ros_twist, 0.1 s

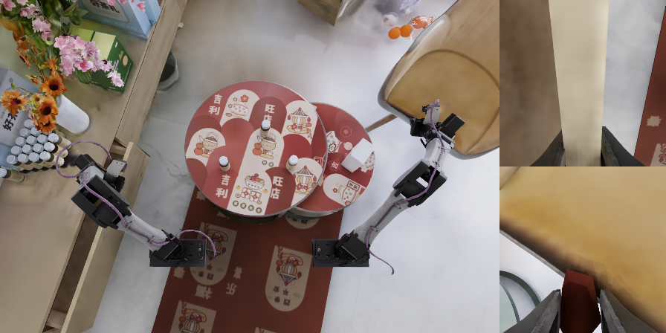R 523 -657 19, 71 4 -70, -3 -100 -9, 27. L 259 587 -36, 3 3 -100, -26 -96 -4, 19. Camera 6 31 1262, 25 0 -97, 0 -100 0

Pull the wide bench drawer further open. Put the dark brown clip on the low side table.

right_twist: {linear: {x: -0.046, y: 0.052, z: 0.017}, angular: {x: 0.23, y: 0.28, z: -0.01}}
right_gripper: {position: 0.000}
left_twist: {linear: {x: -0.009, y: -0.027, z: 0.003}, angular: {x: 0.00, y: 0.00, z: 0.00}}
left_gripper: {position: 0.000}
